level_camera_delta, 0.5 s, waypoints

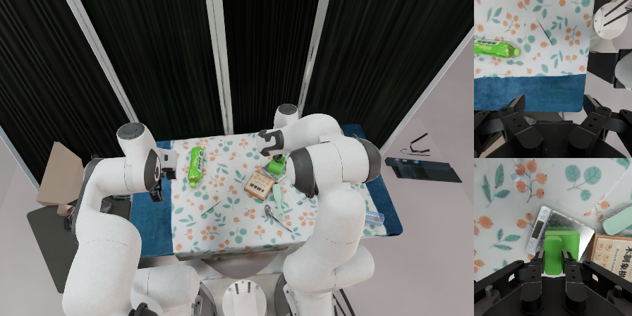R 165 1113 731, 0 100 1, -44 1 -90, 23. L -293 891 464, -2 100 2, 11 2 -99, 85. Camera 1205, -2 84 55, 100 3 0

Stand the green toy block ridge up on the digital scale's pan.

R501498495499500500477
